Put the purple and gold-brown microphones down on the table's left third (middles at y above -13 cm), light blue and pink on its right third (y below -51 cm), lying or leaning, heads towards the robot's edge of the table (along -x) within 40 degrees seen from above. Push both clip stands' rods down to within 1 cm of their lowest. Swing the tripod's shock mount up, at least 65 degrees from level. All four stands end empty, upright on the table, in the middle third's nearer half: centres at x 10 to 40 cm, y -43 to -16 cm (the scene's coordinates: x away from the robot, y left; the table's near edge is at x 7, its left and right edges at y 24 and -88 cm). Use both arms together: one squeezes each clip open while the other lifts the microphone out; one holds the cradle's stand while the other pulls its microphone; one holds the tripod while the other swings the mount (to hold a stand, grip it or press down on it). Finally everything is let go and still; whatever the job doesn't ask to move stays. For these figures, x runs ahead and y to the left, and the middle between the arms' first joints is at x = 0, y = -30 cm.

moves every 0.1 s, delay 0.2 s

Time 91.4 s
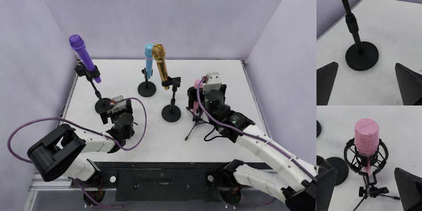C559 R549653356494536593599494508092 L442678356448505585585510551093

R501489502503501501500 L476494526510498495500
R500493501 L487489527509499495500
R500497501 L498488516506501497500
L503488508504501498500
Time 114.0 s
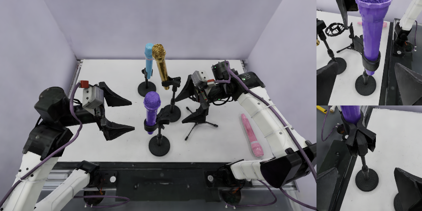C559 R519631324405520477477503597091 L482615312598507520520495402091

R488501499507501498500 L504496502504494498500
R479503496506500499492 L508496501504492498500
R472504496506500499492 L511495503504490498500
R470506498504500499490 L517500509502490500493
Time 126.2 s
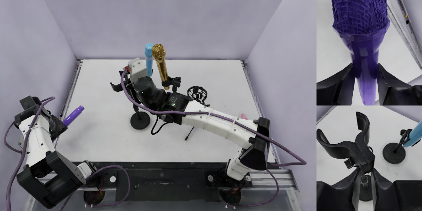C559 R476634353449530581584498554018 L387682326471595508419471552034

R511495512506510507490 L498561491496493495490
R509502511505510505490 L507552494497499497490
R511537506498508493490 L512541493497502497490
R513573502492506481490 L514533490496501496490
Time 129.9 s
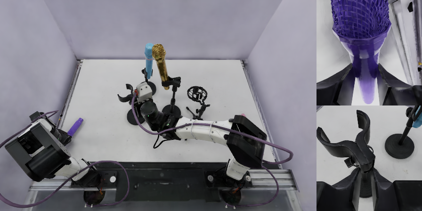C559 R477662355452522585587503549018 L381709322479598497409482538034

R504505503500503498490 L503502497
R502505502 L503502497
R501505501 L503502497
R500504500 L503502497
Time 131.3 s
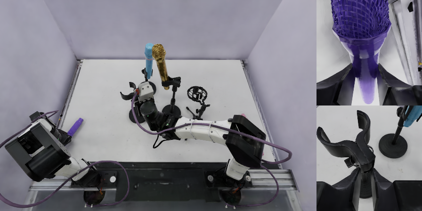C559 R479662356457521588590502543017 L381709322479598497409482538034

R500504499499499498540 L503502497499500499515
R499499499500499501522 L495498504
R496491498501499504518 L489495510504499505500
R495489497502499505511 L489496510504499504500
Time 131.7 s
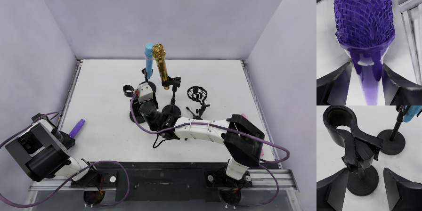C559 R480665357459525588590498543060 L385711319484598492409488540048

R495489497502499505500 L489496510504499504500
R495490498501499505500 L489496510504499504500
R497490499501499504500 L489496510503499504500
R506491489500501503500 L494484508502499504506
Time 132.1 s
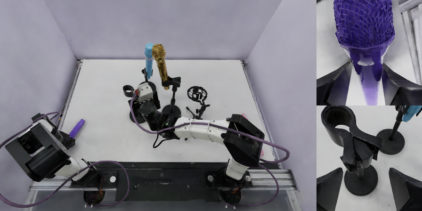C559 R480665357459525588590498543075 L385711319484598492409488540048

R514491479500503501500 L499473505501499502506
R523489463499502500505 L503455503500499502518
R529488451499502499505 L506441497500498502514
R532490445497496495505 L515432500503504501515
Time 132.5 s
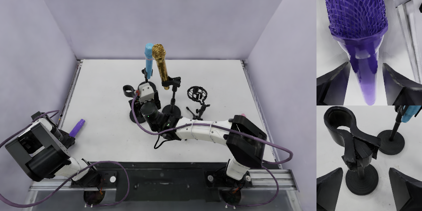C559 R481663354458524588590499543075 L385708321483598494410487541055

R534493446495491491500 L524430502505511499506
R540479464494483485500 L537434508510523502508
R545466480493476481500 L545437512514534505500
R548460487492469477506 L547446520520542511506
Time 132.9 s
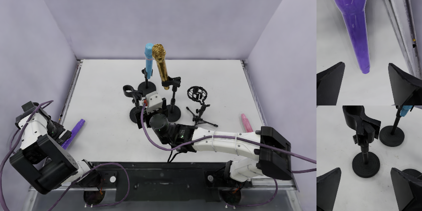C559 R488654339452523585587501549080 L386689325479598501413480545072

R549457488492465476506 L542451528524546515500
R547467483491462475507 L540455530525547517500
R546480480490460474500 L540458530525548518500
R543500490486460474505 L542460527525548519505
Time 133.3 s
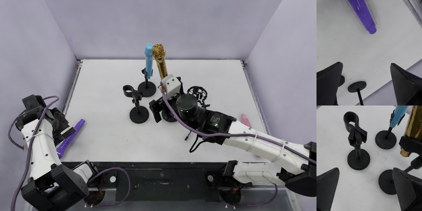C559 R503633339438529573575494566086 L400672330475592529438462568078

R539512497483460476500 L542458526526548520505
R538520506481461481500 L543457525527548521506
R538523508480461487500 L543457525527548522500
R541519510482465496500 L544457524529547522500
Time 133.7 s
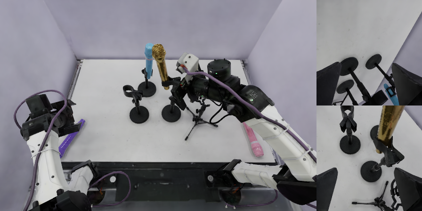C559 R519623345429545554554485583091 L412661337482579559479439576083

R541512513485468504500 L545458523530547523500
R526515511488475507500 L546461523531546522500
R512519511489480508500 L546462523531547522500
R490520502494486505500 L546461523533546522507
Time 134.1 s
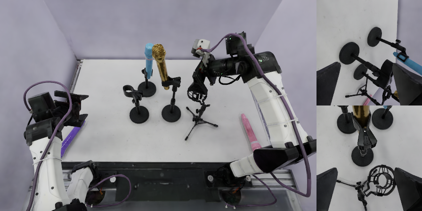C559 R535626358424556533534492594091 L425652343501562579522423560085

R477514499499490502500 L546459523534545522507
R482505493500493502500 L548454520538545522505
R487501489498494503500 L549447517542545522500
R496499489497496503500 L550445514545544521500
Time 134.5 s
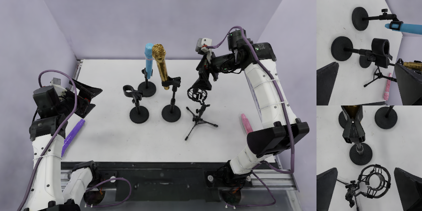C559 R536632363420555523525495597091 L438645349528545585554420525091

R498499489496497503500 L551444512547543521500
R497499489496497503500 L553445510548542519500
R497499489496497503500 L553447509549542518500
R497500489496497503500 L554450507550541516500
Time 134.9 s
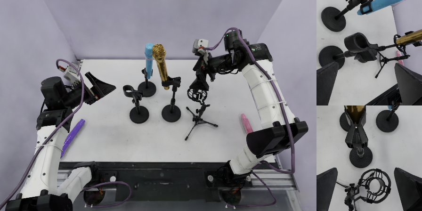C559 R534632363419555522523494597091 L453637354557527578566429476091

R497500489496497503500 L554453506550540515500
R497500489496497503500 L558455506550537512500
R498501490496498502500 L560457507550535510500
R499501492497499501500 L558461513544525507500
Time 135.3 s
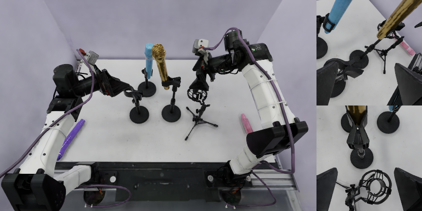C559 R534631362418554521521495598091 L469629358582512556555454430091

R500501495 L554466518537516504500
R500501498 L540470514527508501500
L528474510518503500500
L509479502510500499500
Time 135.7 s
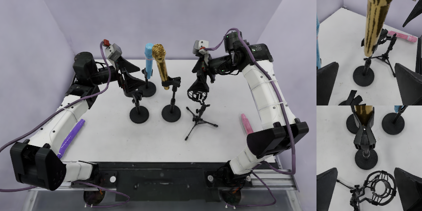C559 R533631360417553518520498598091 L489624361594504533533482407091

L498484496505500499500
L494488496503499499500
L495488496503499499500
L496487496504499499500
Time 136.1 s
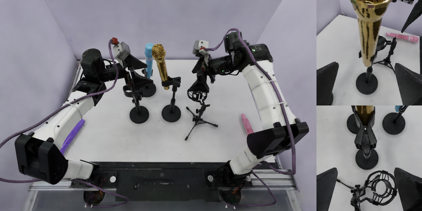C559 R533632360417553518520498598091 L494623362595503530530488405091

L496487496504499499500
L496486496505499499500
L496486496505499499500
L496486497505499499500
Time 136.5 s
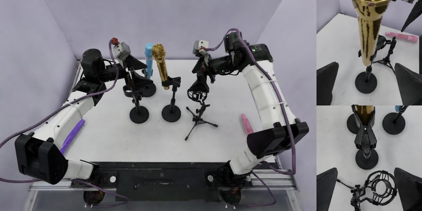C559 R533632360417553518520498598091 L494623362595503530530487405091

L497488497504499499500
L497492500503500499500
L498496502
L499498503
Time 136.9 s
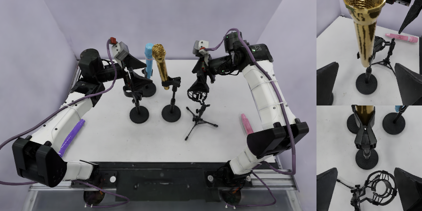C559 R533632360417553518520498598091 L493620360595502530530490405091

L500498502
L501498501
hold
hold
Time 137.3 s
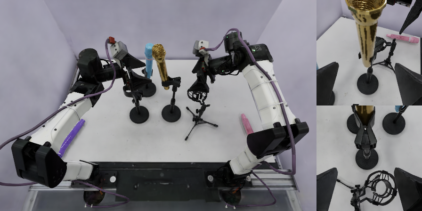C559 R533632360417553518520498598091 L492620361595501531531491405091

L501502501
L501503501
L501503501
L501503501
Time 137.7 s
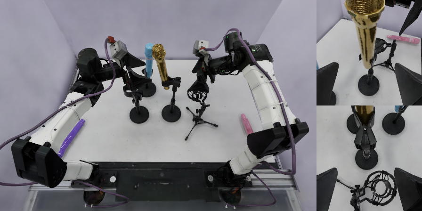C559 R533631360417553518520498598091 L492619361595500531530492405091

L501503501
L501503501
hold
hold
hold
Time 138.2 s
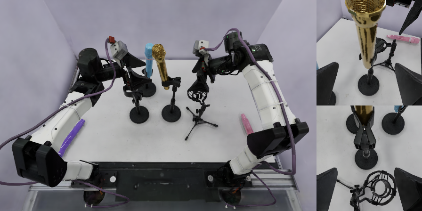C559 R533632360417553518520498598091 L493619361595501530530492405091

hold
R494502504502501499494 L508502506500498501493
R487504508504501499494 L516504513500496501493
R480511511503501499485 L525504516500496501481
R473514510503500500489 L530505516500496502485
R471518511501500500483 L529503513501496502478
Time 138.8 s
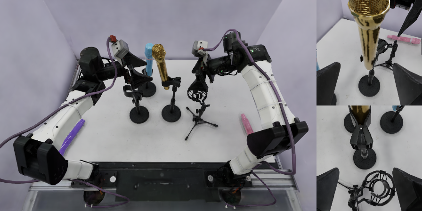C559 R532633362418554519521497598085 L494620363595501531531491405083

R472521512500500500490 L527501512501495502487
R475517511500500500490 L522501509501495501486
R478517510 L519502508500496501494
R483513507500500501500 L514502507500497501500
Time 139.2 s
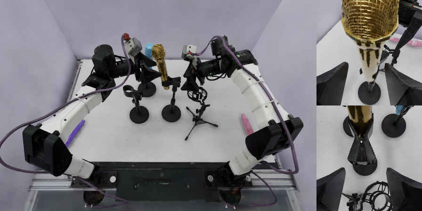C559 R525639363418554519520497598066 L504620366595502531531492405059

R487508504 L511500506500497501500
R493499501500499502500 L504498500501498500500
R498492497 L498497495501499500500
R499493496 L497498495
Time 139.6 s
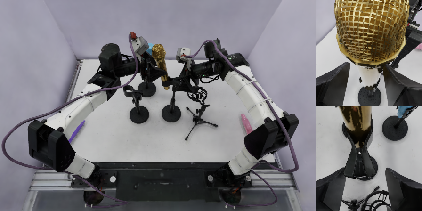C559 R521642364418554518520498598064 L508621368595502532532491406055

R499493496 L497498495
R499493496 L498498495
R499493496 L498498494
R499493496 L498498495
R499493496 L498498495
R498493497 L498499496
R498494497 L498501497
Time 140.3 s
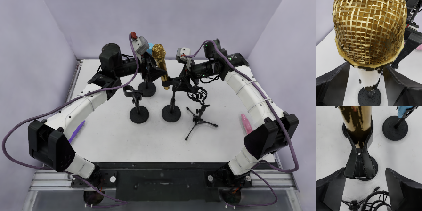C559 R521642364418554518520498598064 L508620367595502532532492406055

R499496498 L499503500
R499498498 L500504501
L500503502
L500503502
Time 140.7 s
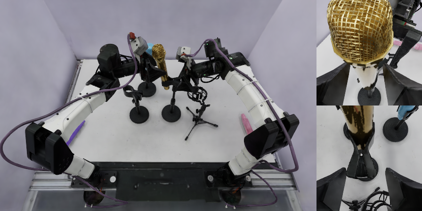C559 R521641364417554518520498598063 L508619366595501533533493406055

L500502501
L500502501
hold
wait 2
L501501501500501500460
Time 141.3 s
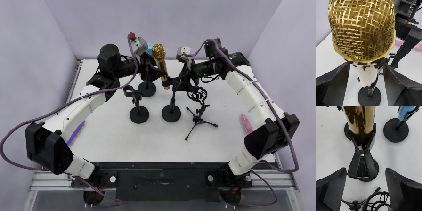C559 R520641363417553517519498598063 L507620366594502533533492406055

L501501501500501500460
L501501501500501500460
L501501500500501500468
L501501500500501500468
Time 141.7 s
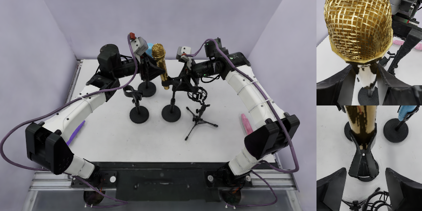C559 R521640363417553518519498598063 L507620366594502533533493406033

L501501500500501500468
R500501501500499500460
R500501501500499500460
R500501501500499500460
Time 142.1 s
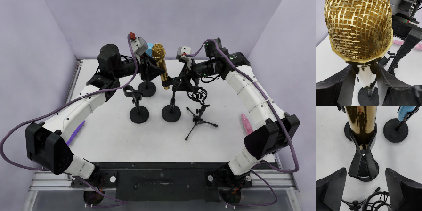C559 R521640363417553518519498598058 L507620366594502533533493406033

R499501501500499500470
R498501501500499500472
R498501501500499500472
R498501501500499500472
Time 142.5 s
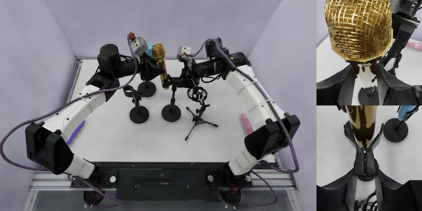C559 R521640363417553518519498598028 L507620366594502533533493406033

R498501501 L498497500497501501490
R498501501 L495493499495501502490
L494487501494502502490
L494481501494502502490
L492472500495502502490
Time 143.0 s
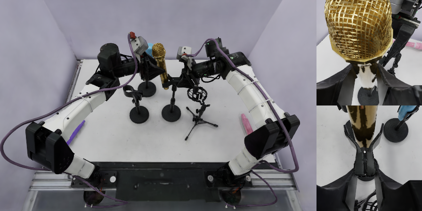C559 R521640363417553517519498598028 L507620367594503533533491406033

L490463499
L488451497
R502501502 L487441496504500498490
R502501502 L487443495504500498490
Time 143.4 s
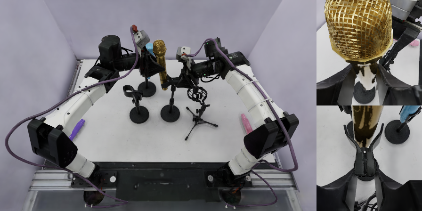C559 R520640363416553516517498598028 L507617368595510530532484406033

R502501502 L489454496
R502501502 L492469497499499500490
R502501502 L494477498499499500490
R502501502 L495481494502498499490
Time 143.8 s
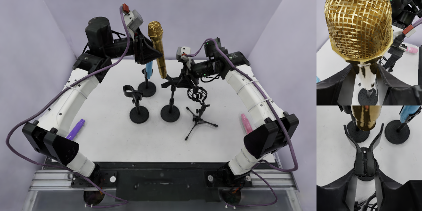C559 R520640363416553516517498598028 L504600368595505531531489406033

R502501502 L496479492505498498490
R502501502 L496481493505498498490
R502501502 L496482493505498498490
R502501501 L496482493505498498490
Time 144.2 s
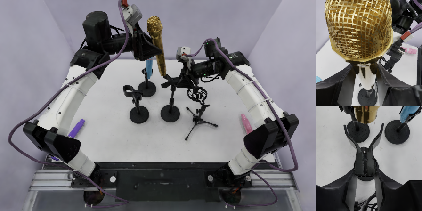C559 R520640363416553516517498598028 L504597369595505531531489406033

R501501501 L496482493505498498490
L496482493505498498490
L495482493505498498490
L495482493505498498490
L495483493505499498490
L497485494504499498490
L498490496503500499490
L500496500
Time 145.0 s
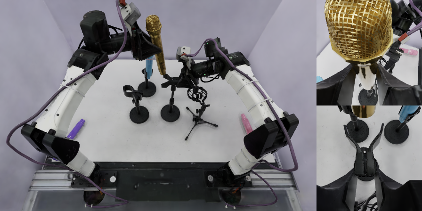C559 R520640363416553516518498598028 L503595367595504532532491406033

L501501502
L501503502
L501505503
L501505503
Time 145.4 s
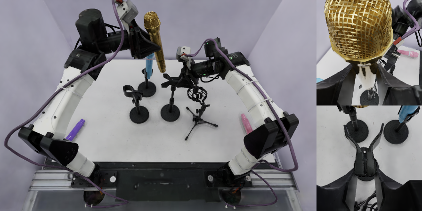C559 R520640364417553517518498598028 L503592366595501532532494406033

L501505503
L502505502
L501505502
L501504502
L501504503
L491510499501497506490
L482516496504494511490
R502500497496500499490 L469525486511493520490
R502500495492500497490 L459528476518493527490
R502490494492500497490 L455535460525499535490
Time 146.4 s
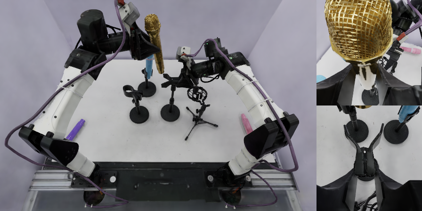C559 R520640364417552517518498598028 L502595367594506534534496406033

R501480492493500498490 L457542450527504542490
R497460469498494502490 L458557450525509547490
R493440445504488507490 L457570453521511550490
R490444425504483509490 L458580456516515552490
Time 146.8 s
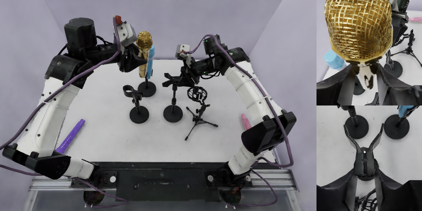C559 R522640364420558516520501598028 L490601357588524541534529410033

R488450411504480510490 L457583458512517553490
R489458405503479511490 L458580459509521553490
R490470406500479511490 L458578460506524553490
R491481412498480510490 L459578463503527552490
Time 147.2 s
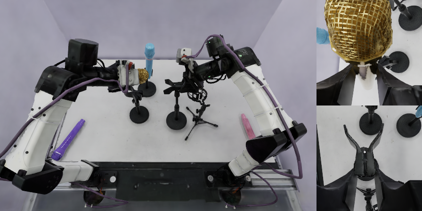C559 R522632347420560510512500599028 L479620346574556538503553415033

R493485416499481509490 L459578466500528551490
R491485428504482510490 L461581469495530551490
R488484438508483511490 L462582472491531551490
R485492458508485513490 L462578474489532549490
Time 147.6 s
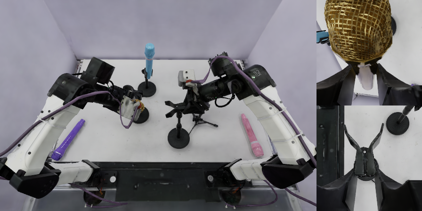C559 R523632323420560498498501600028 L470641336547585524458546422033

R483500476507488513490 L462578476488532549490
R484502494505492513490 L469575484492531544490
R484498502505494513490 L477572493496531539490
R484491503505495513490 L478574493496529537490
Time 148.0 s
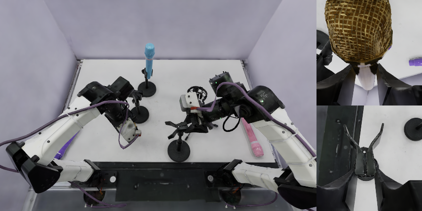C559 R523636308420559490487499599028 L462664330510599508423513438033

R485487502506495513490 L476578492495528536490
R486491500504495512490 L476576489495522529490
R487495500503495510490 L479571489496516521490
R491506502501497505490 L483558491497507511490
